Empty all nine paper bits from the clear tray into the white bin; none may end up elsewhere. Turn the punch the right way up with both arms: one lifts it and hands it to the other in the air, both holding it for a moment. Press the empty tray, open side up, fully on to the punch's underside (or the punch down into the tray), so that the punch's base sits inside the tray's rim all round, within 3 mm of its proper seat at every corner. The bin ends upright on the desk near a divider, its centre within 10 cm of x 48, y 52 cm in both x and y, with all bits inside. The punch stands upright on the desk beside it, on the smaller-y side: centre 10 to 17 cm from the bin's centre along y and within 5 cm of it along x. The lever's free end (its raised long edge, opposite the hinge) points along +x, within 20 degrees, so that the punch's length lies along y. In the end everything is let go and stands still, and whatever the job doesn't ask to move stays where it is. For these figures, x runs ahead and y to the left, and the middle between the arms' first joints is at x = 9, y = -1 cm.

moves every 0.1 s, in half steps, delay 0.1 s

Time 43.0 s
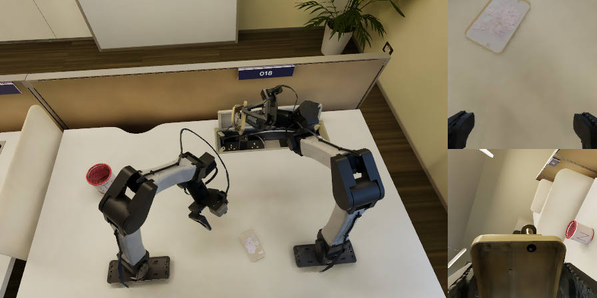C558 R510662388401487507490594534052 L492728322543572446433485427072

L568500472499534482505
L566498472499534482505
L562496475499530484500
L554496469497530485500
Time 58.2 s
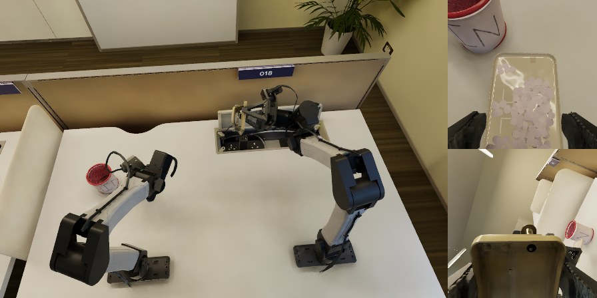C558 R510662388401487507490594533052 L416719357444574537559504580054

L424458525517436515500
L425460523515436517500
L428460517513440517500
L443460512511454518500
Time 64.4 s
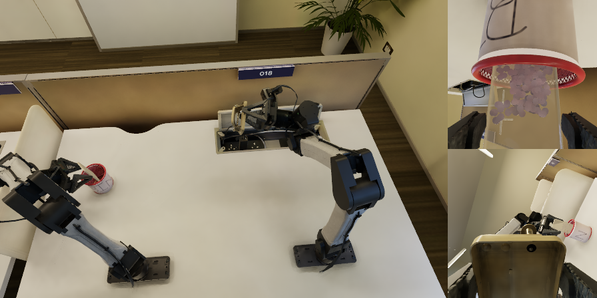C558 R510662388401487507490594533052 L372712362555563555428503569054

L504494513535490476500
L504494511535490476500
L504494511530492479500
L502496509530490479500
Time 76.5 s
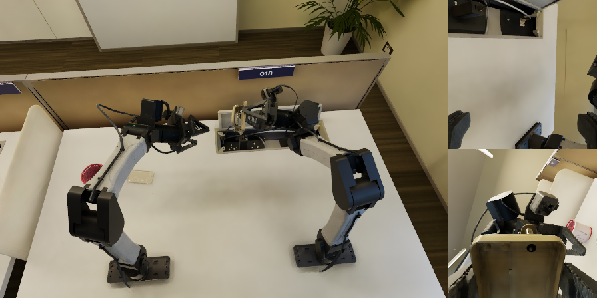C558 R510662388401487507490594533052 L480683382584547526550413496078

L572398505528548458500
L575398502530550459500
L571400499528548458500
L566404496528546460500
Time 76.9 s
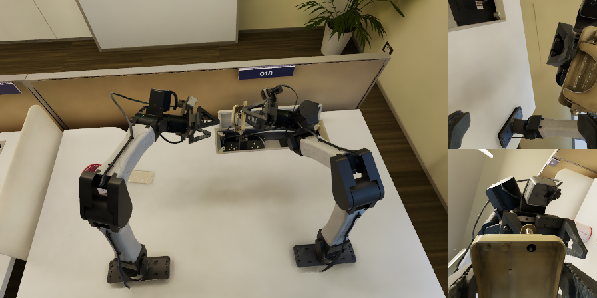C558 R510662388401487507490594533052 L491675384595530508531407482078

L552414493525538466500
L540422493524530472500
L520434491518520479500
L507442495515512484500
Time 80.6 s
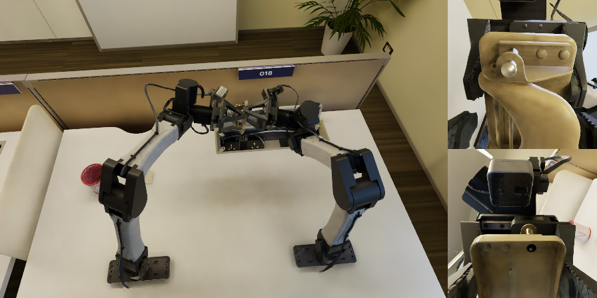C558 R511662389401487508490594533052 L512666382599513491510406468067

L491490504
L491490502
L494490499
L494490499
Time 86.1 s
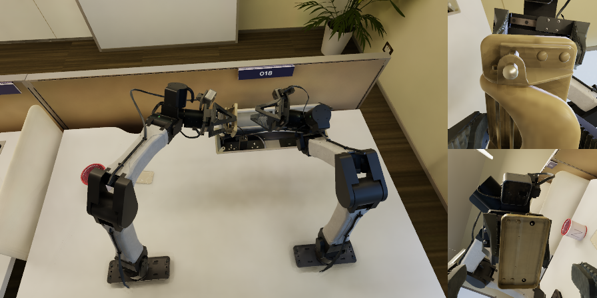C558 R521662388401486508490593535074 L501668380597522506523405481052

R510508492 L429590499464462530490
R505508497 L427590499462460532490
R504510501 L425592496460460531490
R504510503494502501500 L423594496460460531490
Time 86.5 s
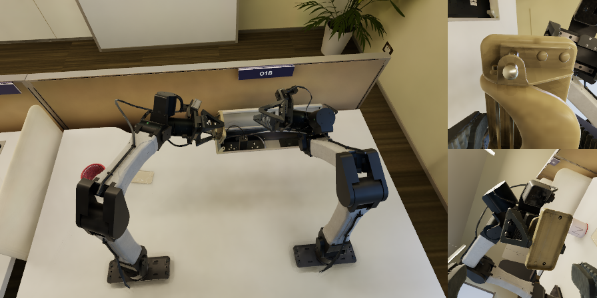C558 R522662387401486506489593536074 L491676380591536519537407500052

R504512503494502501500 L422594494460460531490
R504510503494502501500 L422596492460460531490
R503504505 L421596489458460531490
R503500505 L421596485458460531490
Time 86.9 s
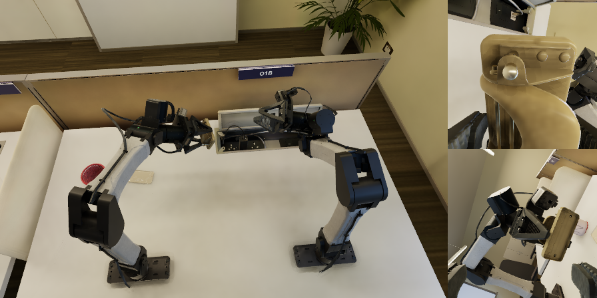C558 R523663387401487506489594533074 L480684379581551530546414521052

L419596485458460531490
L418596483458460531490
L418596481458460531490
L417596478456460530490
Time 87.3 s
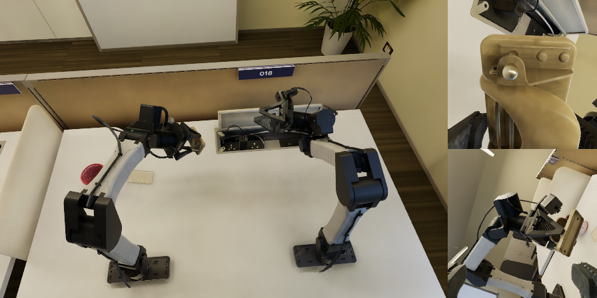C558 R523663387401487506489594533074 L469693379567565535550425543052

L417594476456460530490
L415594474456460530490
L414598472454460530490
L414602468451460532490
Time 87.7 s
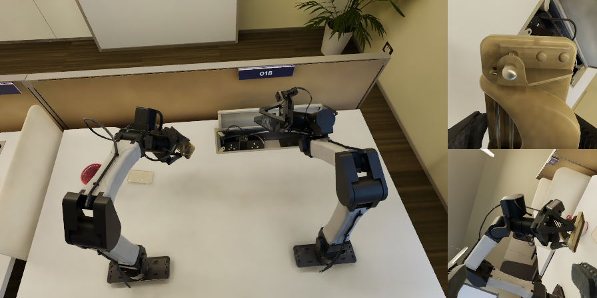C558 R523663387401486507489594533074 L459700379552577537548438562052

L412606468451460532490
L413612466447460531490
L413616466446458531490
L412616461445458533490
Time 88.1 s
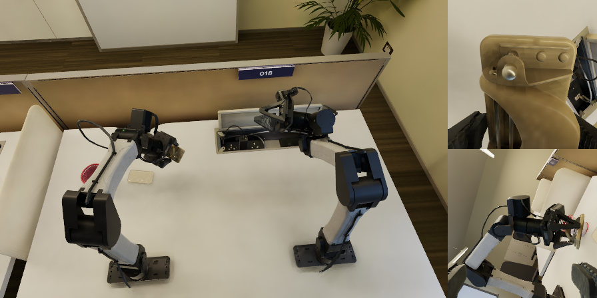C558 R523663387401486507489594533074 L447708378536587534540453578052

L414608460447460533490
L412602459447460531490
L412598459447460531490
L408594461449458533490
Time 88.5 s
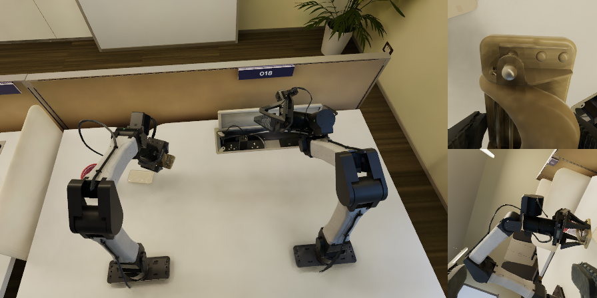C558 R523663387401486507489594533074 L437719376520595523528472592052

L412590459451460532490
L432572459459470525490
L439568458464478520490
L445564459468486517490
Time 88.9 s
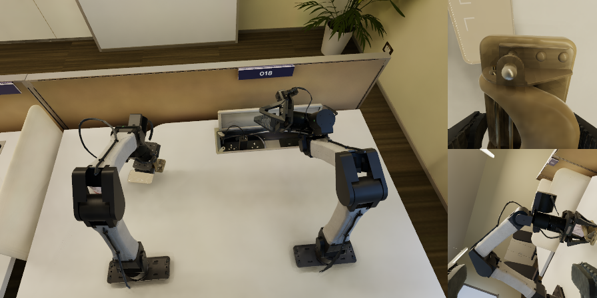C558 R523663387401486507489594533074 L427726376508599515515484598052

L446564462469488515490
L450566460469490513490
L461560460472494511490
L466554463474496509490
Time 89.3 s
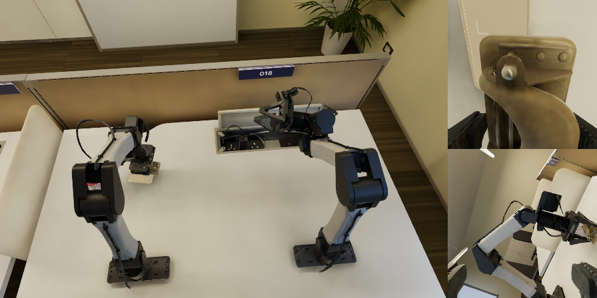C558 R523663387401486507489594533074 L422731376504599511510489599052

L470552462476498510490
L471554460474500507490
L471554460474500507490
L472556456474502507490
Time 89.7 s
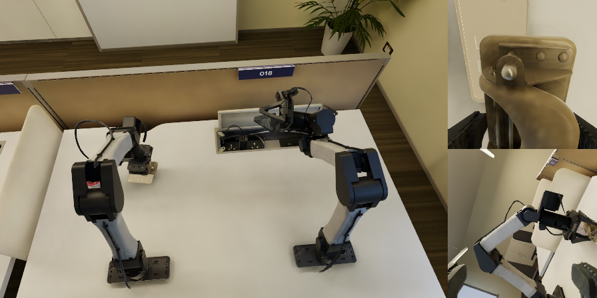C558 R523663387401486507489594533074 L419732377503599512508488599052

L473556456474502507490
L480554454472502507490
L483554450473502505490
L487552449471502505490
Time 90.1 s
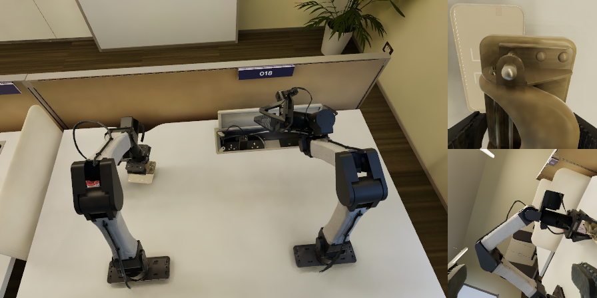C558 R523663387401486507489594533074 L417733378503599512508488599052

L487548449473502505490
L487548447471502505490
L489548447471502505490
L491542451475502505490
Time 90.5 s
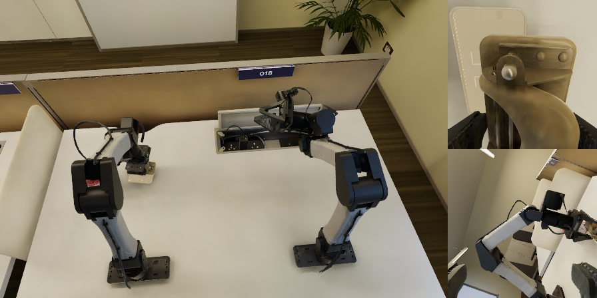C558 R523663387401486507489594533074 L417735377502600509508491599052

L493528460481502505490
L496510477489502502490
L498500491
hold
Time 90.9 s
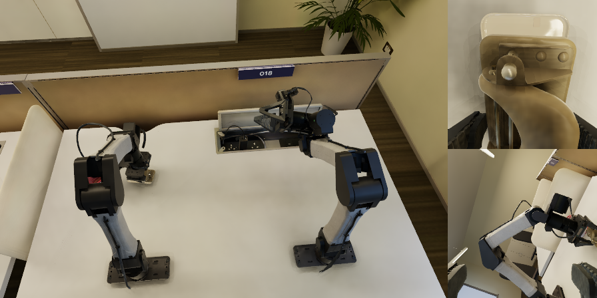C558 R523663387401486507489594533074 L416739372500600501510499600052

hold
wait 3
L497502504
L493506505
L489510504
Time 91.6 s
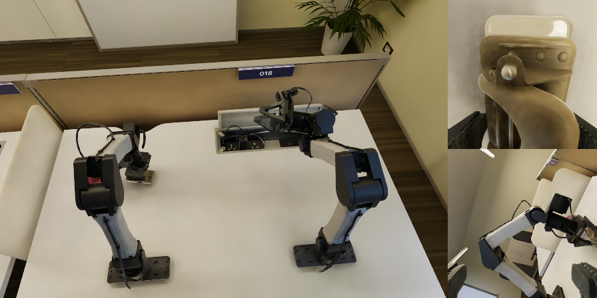C558 R523663387401486507489594533074 L415739371500600500509500600052

L487512506500498500490
L490508508
L496504509
L500500512
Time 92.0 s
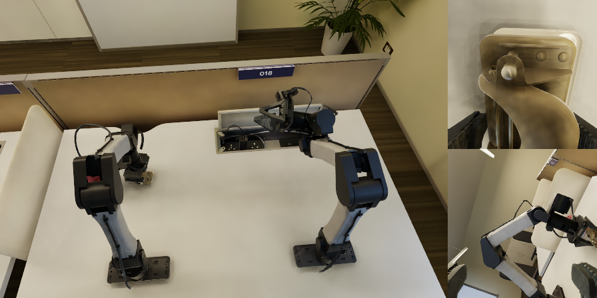C558 R523663387401486507489594533074 L414741371500600498508502600052

L500498512
L500498512
L500498512
L500498512
L500498510
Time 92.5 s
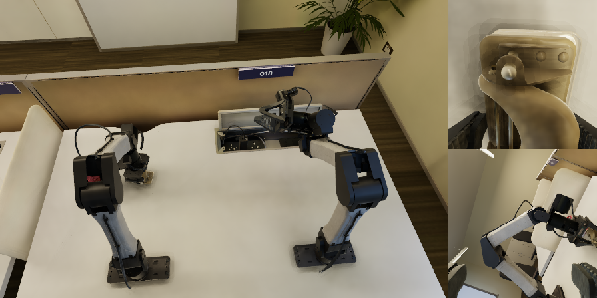C558 R523663387401486507489594533074 L414741371500600499508501600052

L501498508
L501498506
L501498504
hold
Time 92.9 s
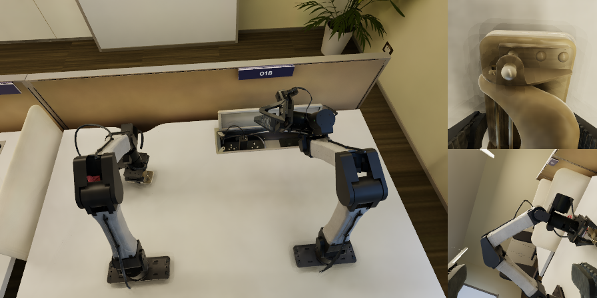C558 R523663387401486507489594533074 L414741372500600500508500600052

hold
hold
hold
L500500500
L502500502
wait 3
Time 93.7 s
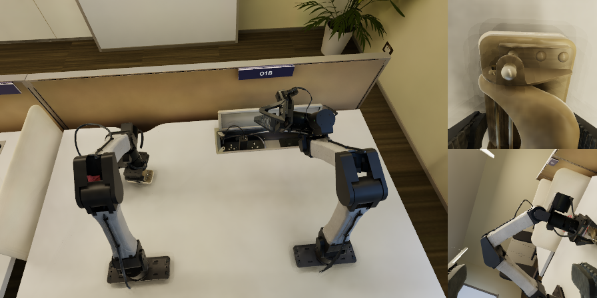C558 R523663387401486507489594533074 L413741373500600501508499600052

hold
hold
hold
hold
hold
hold
hold
hold
L502500498
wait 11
L500502498
L502506498496500499490
L503510496
L501512494
L501508496
L500504498
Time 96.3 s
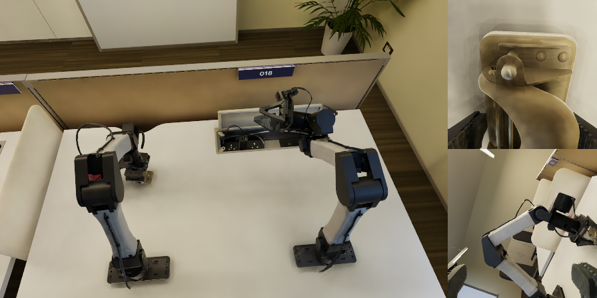C558 R523663387401486507489594533074 L414742372500600499508501600052

L500504498
L500504498
L500504498
L500504498
L500504498
L500504498
L500504498
L500504498
L500504498
L500504498
L501502496
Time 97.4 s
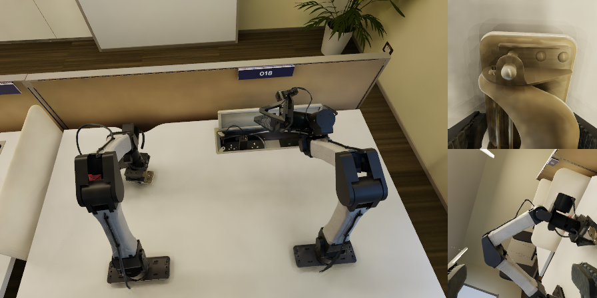C558 R523663387401486507489594533074 L414742372500600499508501600052

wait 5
L500498498
L502496500
L502490502502500500514
L501486504504500501509
L501478506506500501508
L501470508508500501500
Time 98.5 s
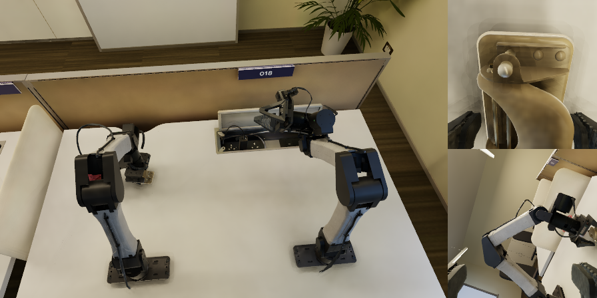C558 R523663387401486507489594533074 L414742372500600499508501600061

L500470510508500501500
L500470510508500501500
L498470510508500501500
L498470510508500501500
L499472508508500501500
L499476506506500501500
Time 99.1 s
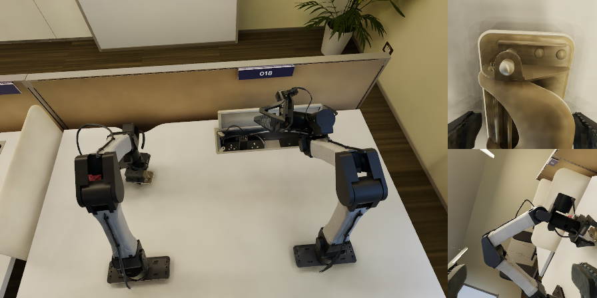C558 R523663387401486507489594533074 L414741373500600501508499600061

L499488504502500500485
L500500500498500500485
L500506498496500499492
L501512496
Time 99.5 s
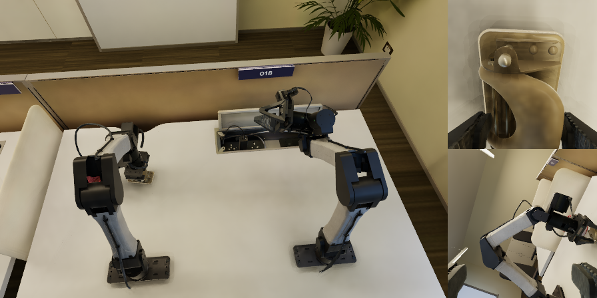C558 R523663387401486507489594533074 L414740373500600502508498600046

L501512496
L501516496494500499500
L501520494492500499500
L501520494492500499500
L501520494492500499500
L501518494492500499500
L501518494494500499500
L501514496
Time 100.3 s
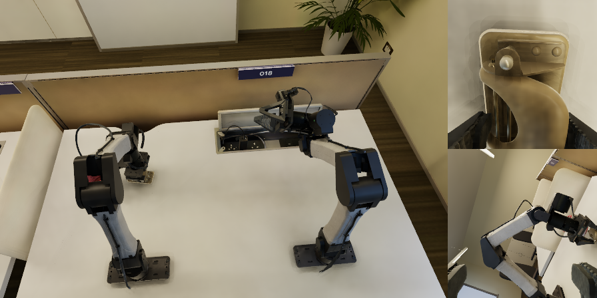C558 R523663387401486507489594533074 L414741372500600500508500600046

L500510498
L500510498
L500508498
L500508498
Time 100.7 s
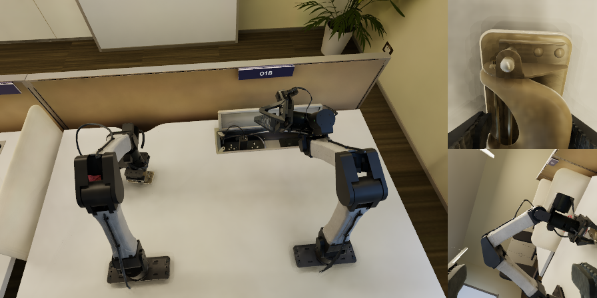C558 R523663387401486507489594533074 L414741372500600500508500600046

L500508498
L500500500
L502490502502500500500
L501482504506500501510
L501476506508500501510
L501468508510500502522
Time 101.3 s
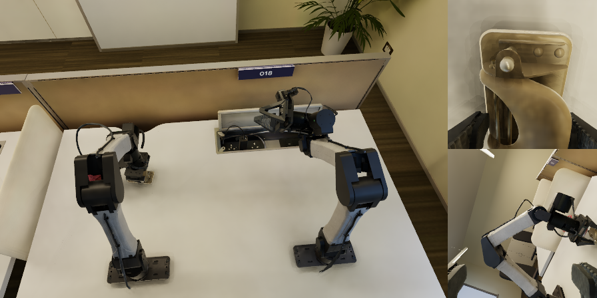C558 R523663387401486507489594533074 L414741372500600499508501600052

L500458512514500503517
L500434512506500501509
L498410510500500500500
L498390512
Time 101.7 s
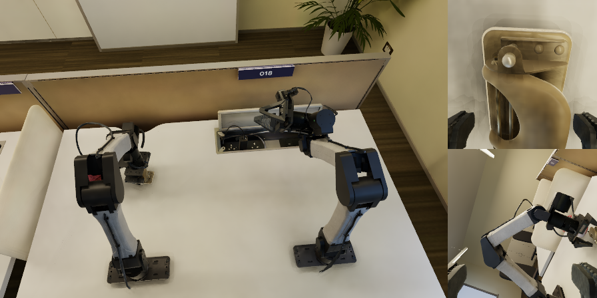C558 R523663387401486507489594533074 L414737374500600499508501600072

L500388500
L501408484
L501418482
L501434486
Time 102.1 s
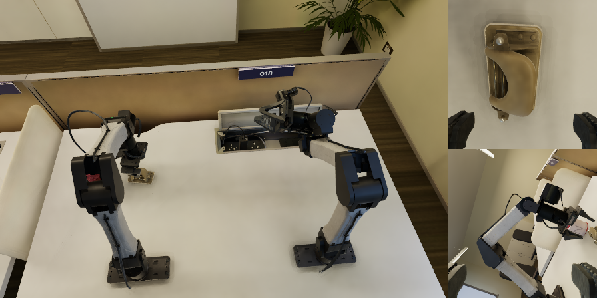C558 R523663387401486507489594533074 L414726375500600497508503600072

L501448492
L501458496508500501500
L500462500510500502500
L499462504510500502500
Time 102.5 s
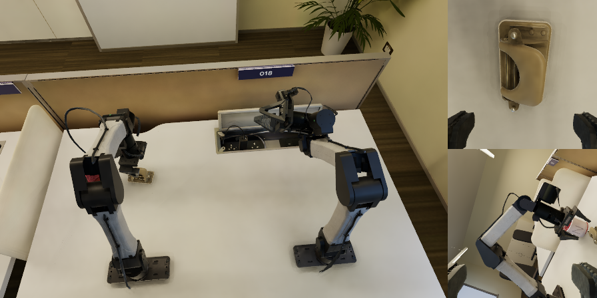C558 R523663387401486507489594533074 L414725373501600495508505600072

L499462504510500502500
L499466506510500502500
L499478504508500501500
L500492502
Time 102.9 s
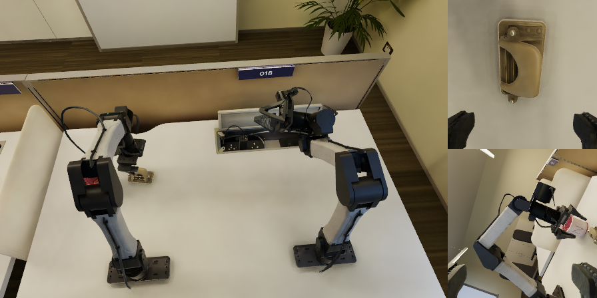C558 R523663387401486507489594533074 L414720374500600500508500600072

hold
L500506500
L500506500
L500504500
L498506500
L498504500
L498504500
L498504500
L500504500
L500504500
L500504500
L500504500
L500504500
L500504500
L500504500
L500504500
L500504500
L500504500
L500504500
L500504500
L500504500
L500504498
hold
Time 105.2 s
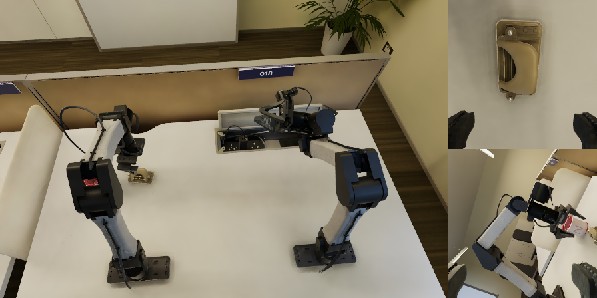C558 R523663387401486507489594533074 L414719374500600500508500600072

hold
hold
hold
hold
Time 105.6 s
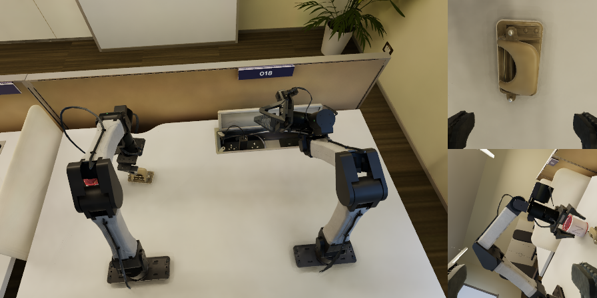C558 R523663387401486507489594533074 L414720374500600500508500600072

done
